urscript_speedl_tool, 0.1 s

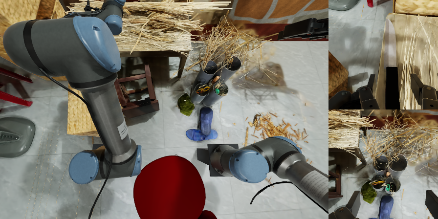R 371 324 295, -2 86 51, 100 2 2, 88. L -406 700 605, -66 74 -11, -16 0 99, 50. Camera 1183, 1 97 24, 100 -1 0

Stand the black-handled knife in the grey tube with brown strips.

speedl(in_tool([0.000, 0.000, 0.000, 0.00, 0.00, 0.00]), a=5) # right
rq_move(0) # right
speedl(in_tool([-0.012, 0.005, 0.017, 0.00, 0.00, 0.00]), a=5) # left
rq_move(109) # left
